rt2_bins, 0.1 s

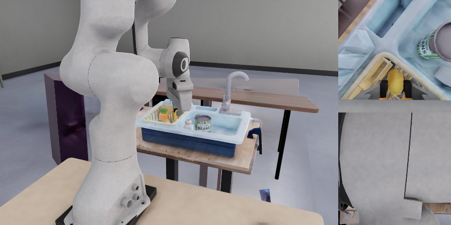R 423 -8 86, -1 0 -100, -77 -64 0, 27. Camera -474 -352 467, 85 36 -37, 39 -92 -1

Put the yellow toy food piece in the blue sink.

0 128 128 128 128 128 128 166
